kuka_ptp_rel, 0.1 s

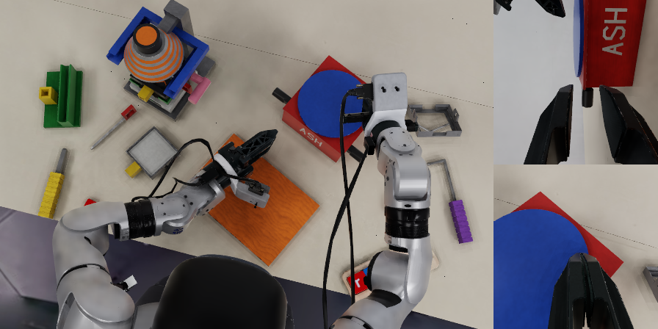R joints -61 -41 15 19 46 61 4, 430 -162 94, 73 25 -63, 30 -95 -2, 0. L joints -46 36 -69 0 35 27 22, 339 -16 70, 76 -64 -9, -7 5 -100, 22. Camera 85 -28 911, 23 5 -97, 21 -98 0

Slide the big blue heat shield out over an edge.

R: PTP_REL {A1 -0.18, A2 -0.34, A3 0.60, A4 1.56, A5 -0.71, A6 -1.32, A7 1.46}
